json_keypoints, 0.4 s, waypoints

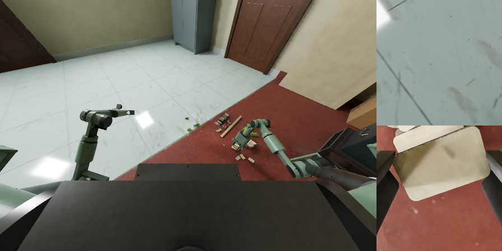R 539 -440 60, 0 0 -100, -83 -56 0, 47. L 675 456 367, 74 1 -67, -2 -100 -3, 75. Base. Camera 104 2 941, 61 0 -79, 0 -100 1
{"right": {"points": [539.9, -440.4, 180.2, 567.1, -421.5, 60.1, 511.6, -458.7, 60.3]}, "left": {"points": [585.7, 455.3, 447.0, 674.0, 408.4, 365.3, 675.5, 503.7, 367.8]}, "base": [0.0, 0.0, 0.000]}

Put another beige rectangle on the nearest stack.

{"right": {"points": [542.6, -439.3, 176.4, 565.9, -421.2, 56.3, 518.2, -456.9, 56.5]}, "left": {"points": [585.8, 455.5, 447.0, 674.1, 408.6, 365.3, 675.5, 503.9, 367.8]}}
